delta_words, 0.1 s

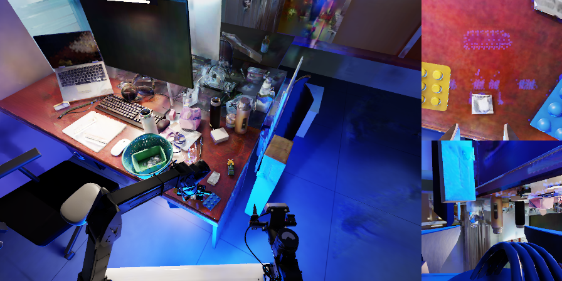R 223 751 303, -4 27 96, -100 -4 -3, 88. L -71 796 374, 4 98 19, 98 0 -20, 32. Camera 839, 1 76 65, 100 -1 0

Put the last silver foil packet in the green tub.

R open 1 L left 3 down 3 away 1 ccw 1 tipleft 1 close 1
